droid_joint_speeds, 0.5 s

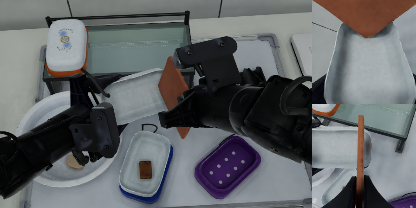R joints 49 83 -66 -19 40 38, 302 -50 244, 57 33 -76, 36 -92 -13, 6. L joints -28 87 -37 28 -24 40, 340 64 191, 68 -61 -40, -58 -12 -81, 77. Camera 2 7 729, 52 -2 -85, -5 -100 -1

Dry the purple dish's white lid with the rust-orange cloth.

[0.11, -0.24, 0.02, 0.05, 0.22, 0.00, 1.00, -0.01, -0.01, 0.01, -0.08, -0.01, -0.06, 0.34]
